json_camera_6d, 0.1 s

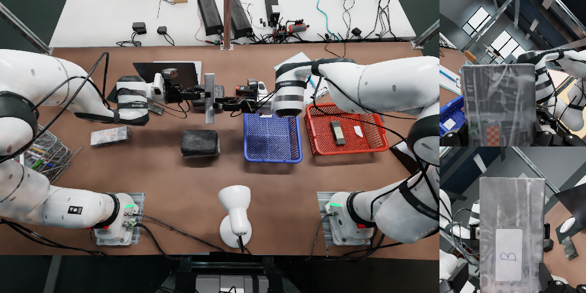R -26 -178 763, -100 -5 5, 7 -42 90, 89. L -39 -217 756, 100 -2 -2, -1 44 -90, 72. Camera 933, -2 -32 -95
{"right": {"position": [-0.026, -0.178, 0.763], "rotation": [0.021, -0.905, -0.426, 0.067, -0.424, 0.903], "gripper": 0.089}, "left": {"position": [-0.039, -0.217, 0.756], "rotation": [-0.020, -0.899, -0.437, -0.007, 0.437, -0.899], "gripper": 0.072}}

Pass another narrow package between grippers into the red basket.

{"right": {"position": [-0.039, -0.179, 0.773], "rotation": [-0.008, -0.901, -0.433, 0.023, -0.433, 0.901], "gripper": 0.089}, "left": {"position": [-0.034, -0.213, 0.754], "rotation": [-0.013, -0.898, -0.439, -0.014, 0.439, -0.898], "gripper": 0.032}}
